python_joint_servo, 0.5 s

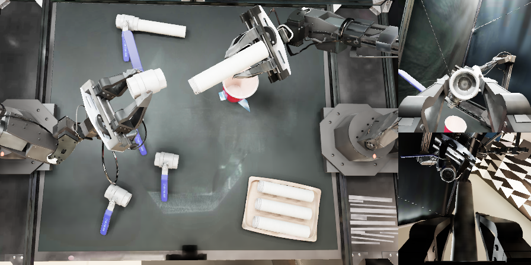R joints -43 3 34 -71 -93 -148, 92 -76 335, -57 76 32, -82 -48 -31, 32. L joints -18 -14 55 -49 -74 -158, 50 91 339, 52 -80 30, -85 -45 26, 42. Camera -116 6 863, 15 -3 -99, 0 -100 4
right.servo_j([-0.755, 0.055, 0.598, -1.243, -1.617, -2.587])
right.gripper.move(0.032)
left.servo_j([-0.317, -0.239, 0.963, -0.849, -1.286, -2.756])
left.gripper.move(0.042)

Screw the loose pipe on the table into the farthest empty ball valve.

right.servo_j([-0.733, 0.096, 0.539, -1.208, -1.584, -2.664])
right.gripper.move(0.000)
left.servo_j([-0.310, -0.193, 0.932, -0.824, -1.294, -2.823])
left.gripper.move(0.000)
